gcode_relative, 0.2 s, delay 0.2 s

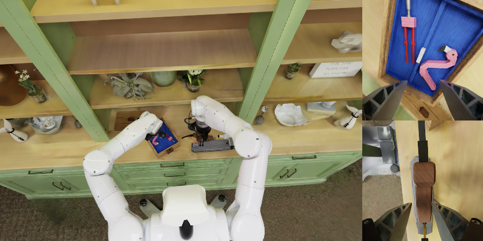R 505 -151 163, 1 -10 -100, 100 -4 1, 35. L 585 151 113, 35 4 -93, -74 62 -25, 51. Camera -85 4 1265, 54 -2 -84, -7 -100 -2

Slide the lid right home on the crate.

T1 G91 G1 X-3.9 Y4.4 Z3.6 A5.0 B-3.4 C-3.8 S34.5
T2 G91 G1 X4.2 Y13.0 Z3.0 A-4.7 B-1.5 C6.8 S58.4
